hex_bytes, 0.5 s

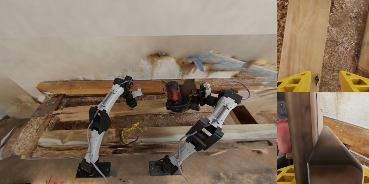R 353 570 437, -59 39 71, 79 9 61, 32. L -28 716 461, 44 90 -8, 25 -20 -95, 36. Camera 871, 0 78 63, 100 0 0

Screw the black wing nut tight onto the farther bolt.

8037FF8078067FC80EFFF6E581080C85E68B9919F5
